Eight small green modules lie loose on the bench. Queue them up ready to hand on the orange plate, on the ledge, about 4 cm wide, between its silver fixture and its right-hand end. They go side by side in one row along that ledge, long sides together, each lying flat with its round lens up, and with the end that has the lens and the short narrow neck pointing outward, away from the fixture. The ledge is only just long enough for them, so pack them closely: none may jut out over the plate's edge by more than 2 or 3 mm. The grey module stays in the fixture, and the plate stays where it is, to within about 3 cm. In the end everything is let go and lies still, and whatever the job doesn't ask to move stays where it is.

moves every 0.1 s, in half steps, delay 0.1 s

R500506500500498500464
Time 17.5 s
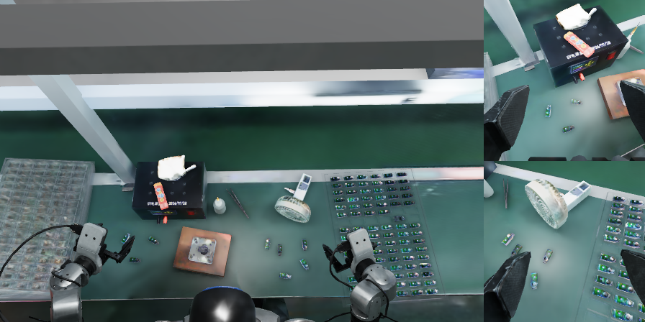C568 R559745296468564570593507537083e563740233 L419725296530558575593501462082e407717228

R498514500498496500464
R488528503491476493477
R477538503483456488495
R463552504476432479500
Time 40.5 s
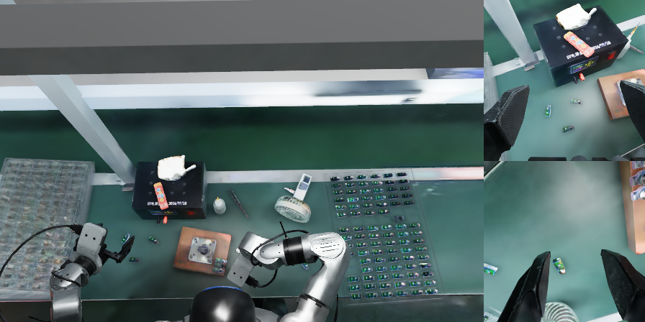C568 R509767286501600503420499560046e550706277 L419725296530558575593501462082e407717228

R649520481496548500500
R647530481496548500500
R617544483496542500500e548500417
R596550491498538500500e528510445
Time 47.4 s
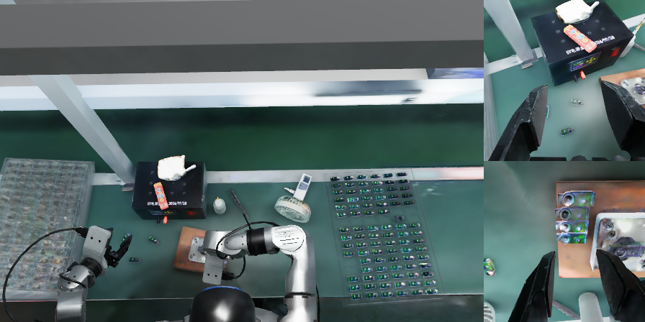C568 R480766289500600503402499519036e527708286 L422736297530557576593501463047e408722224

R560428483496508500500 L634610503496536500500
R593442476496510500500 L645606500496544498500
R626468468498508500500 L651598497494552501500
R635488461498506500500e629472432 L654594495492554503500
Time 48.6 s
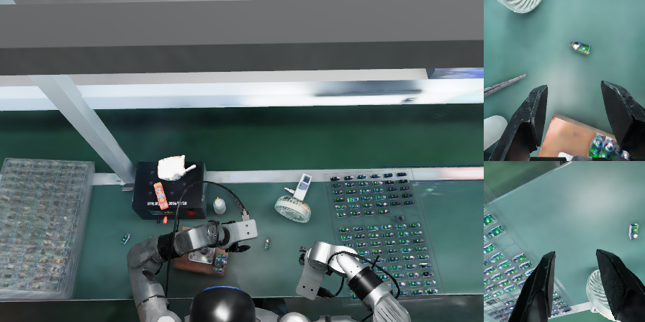C568 R546753278500600504408498540036e568694244 L504767299544589504506502400047e446724280

R596524473492504497500 L559564509498540586500
R565522477492504497500 L526554521506526575500
R532516482494502499500 L496544522505508545500
R520512484494502497500 L491530523506502519500
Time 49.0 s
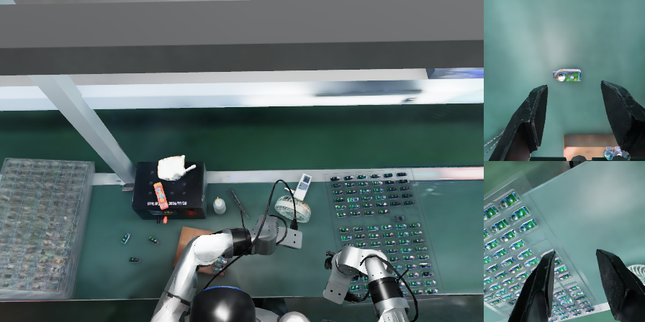C568 R557755277500600504409498541036e568694239 L514775298505600497483498402047e476713282

R512510485494502499500 L486516519504498504500
R508510487492502499500 L498510504
R508510487492502499500 L500504504
R508510487492502497500 L500504500
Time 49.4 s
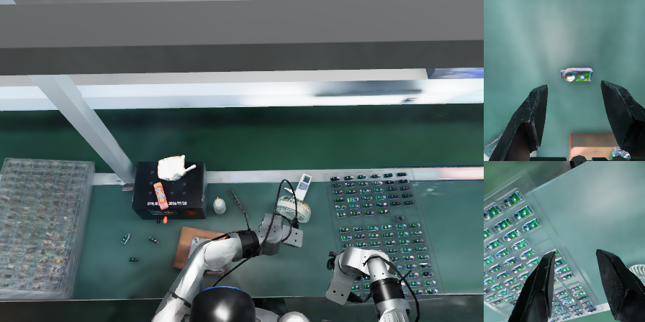C568 R558756276500600503409498541036e568694238 L513777301500600499484499401047e480715279

R507506491 L500504500
R505504494 L500504500
R500502496 L500504500
hold
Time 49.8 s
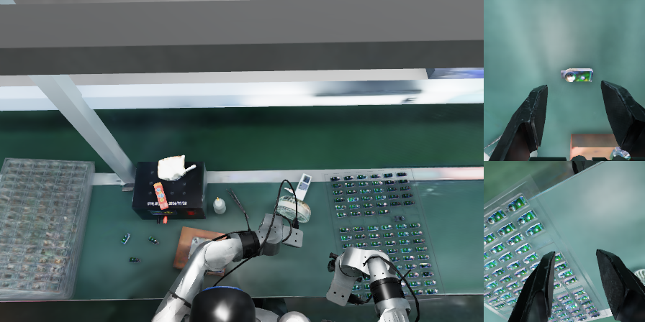C568 R559756275500600501409500541036e568694239 L513777301499600499483499402047e480715279

hold
hold
hold
L502514496
L505528493500502500500
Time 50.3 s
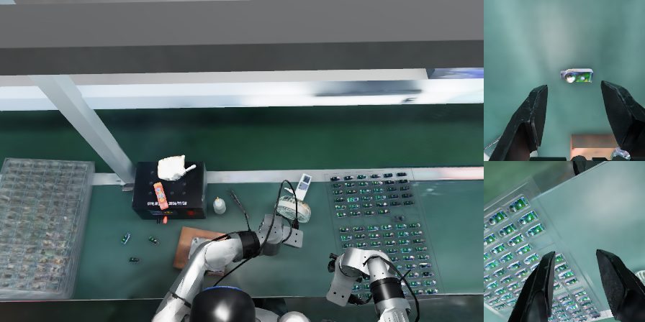C568 R559756275501600501409500541036e568694239 L513778300499600499483499402047e480715279

L505526494
L502516500
L500506504502500500480
L500504502500500500480
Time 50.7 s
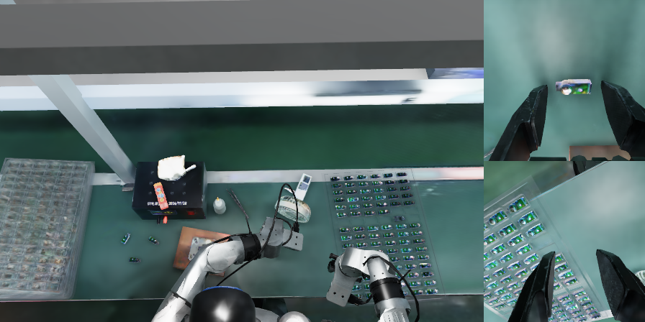C568 R559756275501600501409500541036e568694239 L514782299499600499482499402039e481718278

L500500502500500500489
L500500500500502500495
L500478498500506500495
L498456498500510500495
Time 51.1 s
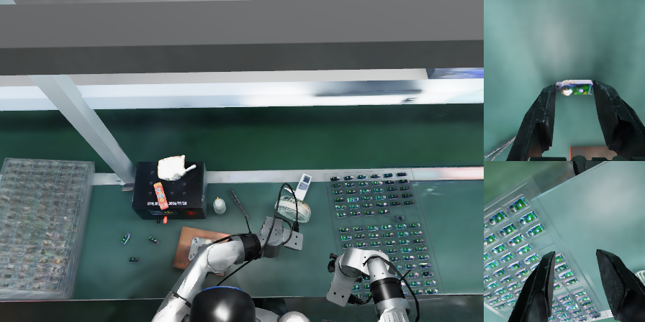C568 R559756275501600501409500541036e568694239 L513781300499600499482499402032e480717279

L484440496500540500505
L469440488498568500500
L440458479496600500500
L421478471496618502500
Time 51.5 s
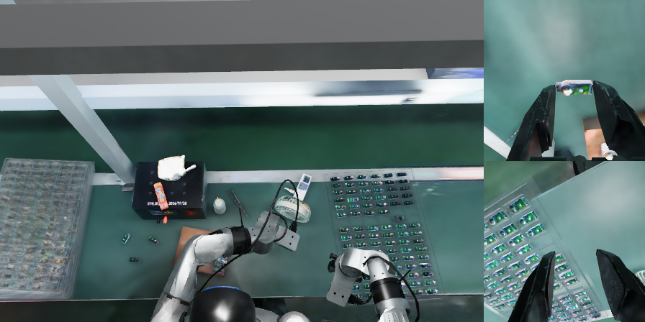C568 R559756275501600501409500541036e568694239 L509772302499600501458500409032e472710282

L405492467496628502500
L406498463498632500500
L409500465498630500500
L415500468498628500500
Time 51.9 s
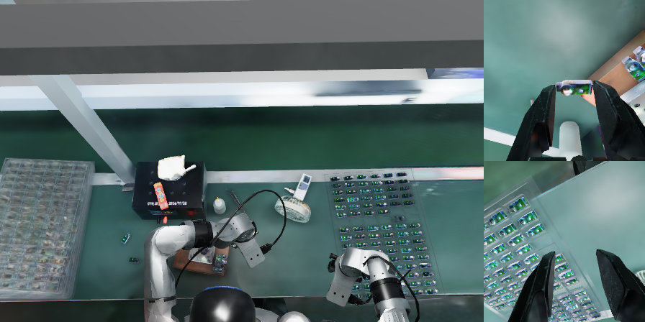C568 R559756275501600501409500541036e568694239 L492770299499600500410499457032e452703285

L442506475498604502500
L464512482498578502500
L489512491498542500500
L496508498498518498500
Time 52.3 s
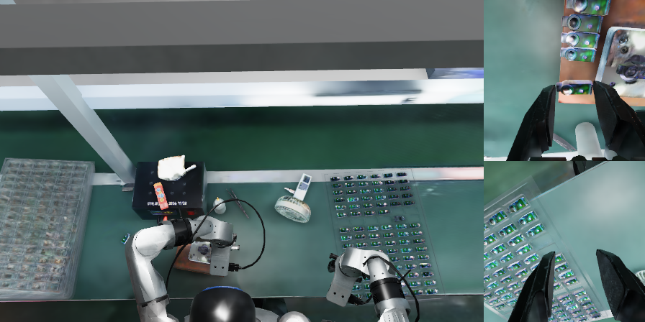C568 R559756275501600501409500541036e568694239 L482772295497600500401497513032e443703284

L504502498
L506498497
L506496497
L506496497
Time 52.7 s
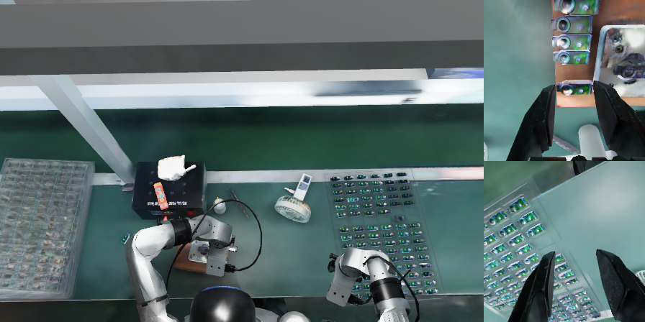C568 R559756275501600501409500541036e568694239 L482773295497600500402497518032e443704284

L506496497
L506498499
L506498499
L504498498
L502498498
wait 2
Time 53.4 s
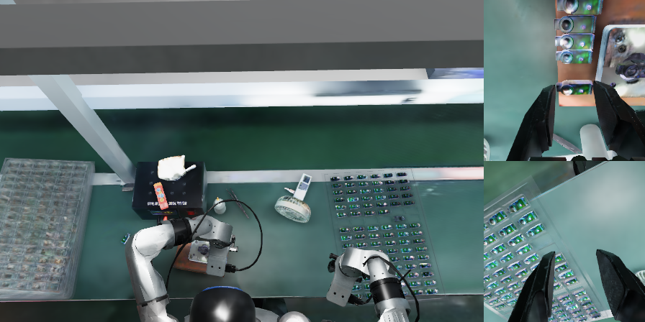C568 R559756275501600501409500541036e568694239 L482772295498600500402498517032e443704284

hold
L501510494
L501518490
L497520488
L493516489
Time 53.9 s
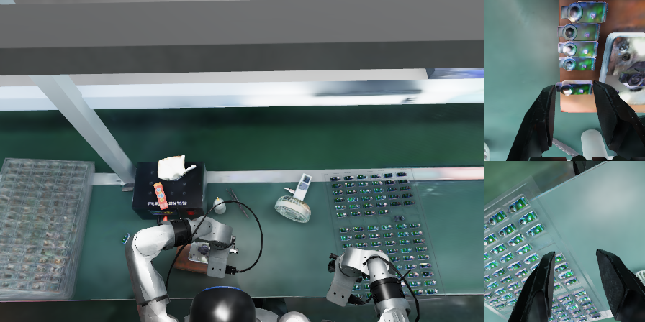C568 R559756275501600501409500541036e568694239 L483774293499600498401499517032e442705284

L491510491
L488508497
L488506501
L488506501
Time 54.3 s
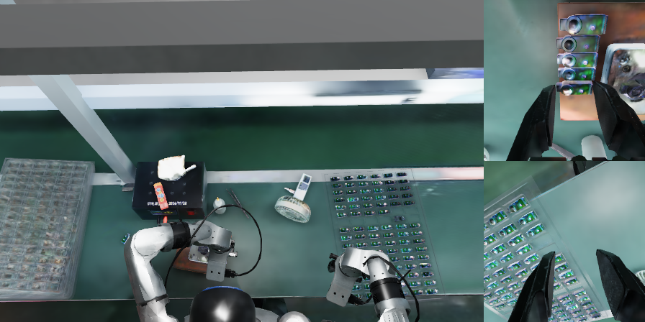C568 R559756275501600501409500541036e568694239 L482775292499600499401500517032e441706284

L492504501502500502514
L498504500502500502505
L498500500
L494498501501502506500
